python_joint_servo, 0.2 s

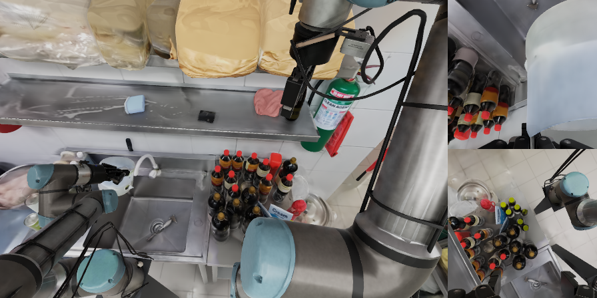R joints 87 -92 35 -33 -90 -67, 302 -191 1380, 0 0 -100, -90 44 0, 70. L joints 104 -108 147 -162 -122 39, 369 389 908, 57 -40 -71, 57 82 -1, 6. Camera -95 -60 1669, 65 3 -76, 9 -100 3
right.servo_j([1.513, -1.614, 0.613, -0.572, -1.574, -1.175])
right.gripper.move(0.070)
left.servo_j([1.821, -1.879, 2.573, -2.833, -2.131, 0.675])
left.gripper.move(0.006)

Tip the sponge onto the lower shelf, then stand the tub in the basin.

left.servo_j([1.819, -1.423, 2.655, -3.261, -2.250, 0.887])
left.gripper.move(0.000)
